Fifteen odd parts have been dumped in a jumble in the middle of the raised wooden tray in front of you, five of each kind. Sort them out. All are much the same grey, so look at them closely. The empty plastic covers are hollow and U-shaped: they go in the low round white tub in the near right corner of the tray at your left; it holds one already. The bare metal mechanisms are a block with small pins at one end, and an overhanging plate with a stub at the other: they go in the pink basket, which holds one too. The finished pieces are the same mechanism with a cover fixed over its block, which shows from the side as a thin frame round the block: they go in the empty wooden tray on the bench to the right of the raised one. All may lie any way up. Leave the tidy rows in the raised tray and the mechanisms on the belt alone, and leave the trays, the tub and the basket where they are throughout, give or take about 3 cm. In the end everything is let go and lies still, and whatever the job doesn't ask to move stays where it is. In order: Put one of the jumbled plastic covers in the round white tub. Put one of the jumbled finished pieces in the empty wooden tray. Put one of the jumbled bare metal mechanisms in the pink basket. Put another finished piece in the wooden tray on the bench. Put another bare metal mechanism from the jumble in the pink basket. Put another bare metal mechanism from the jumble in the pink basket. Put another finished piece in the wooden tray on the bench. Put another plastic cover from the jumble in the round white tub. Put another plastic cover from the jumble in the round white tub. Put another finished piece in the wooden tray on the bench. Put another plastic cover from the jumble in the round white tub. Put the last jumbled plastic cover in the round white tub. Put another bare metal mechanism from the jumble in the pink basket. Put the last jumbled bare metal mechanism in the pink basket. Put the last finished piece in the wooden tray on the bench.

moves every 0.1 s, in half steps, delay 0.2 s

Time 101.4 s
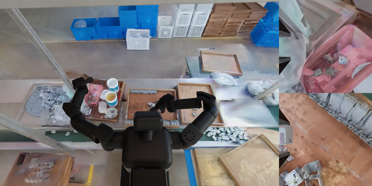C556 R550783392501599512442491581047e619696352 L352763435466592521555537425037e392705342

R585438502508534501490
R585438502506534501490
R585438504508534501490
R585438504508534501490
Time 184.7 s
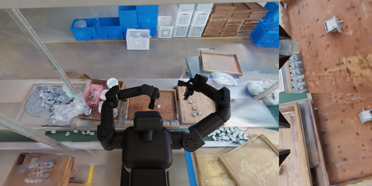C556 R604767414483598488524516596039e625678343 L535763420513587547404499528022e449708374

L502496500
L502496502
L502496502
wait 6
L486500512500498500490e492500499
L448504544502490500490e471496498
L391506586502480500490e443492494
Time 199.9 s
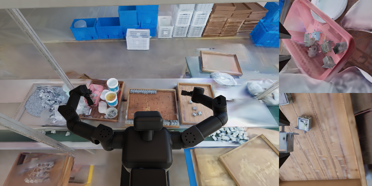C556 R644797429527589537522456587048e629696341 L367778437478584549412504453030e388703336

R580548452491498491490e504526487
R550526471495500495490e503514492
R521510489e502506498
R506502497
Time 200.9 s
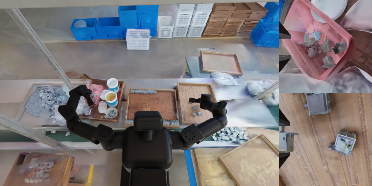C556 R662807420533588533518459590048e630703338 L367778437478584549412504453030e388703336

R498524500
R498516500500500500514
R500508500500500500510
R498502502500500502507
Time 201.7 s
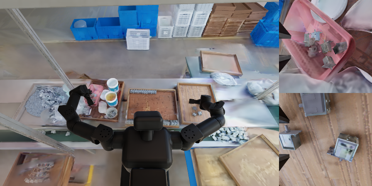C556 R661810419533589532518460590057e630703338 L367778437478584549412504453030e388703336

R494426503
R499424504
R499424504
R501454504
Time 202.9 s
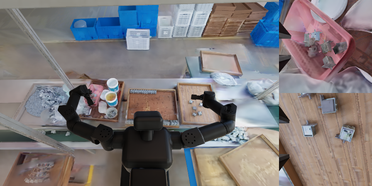C556 R660790418533588533518460590057e636695328 L367778437478584549412504453030e388703336

hold
hold
hold
hold
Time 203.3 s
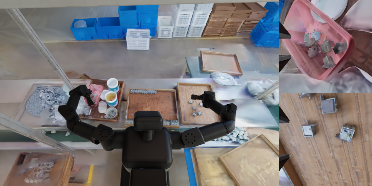C556 R660790418533589533518460590057e636695328 L367778437478584549412504453030e388703336

hold
hold
hold
hold
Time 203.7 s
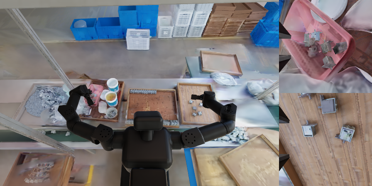C556 R660790418533589533518460590057e636695328 L367778437478584549412504453030e388703336

done
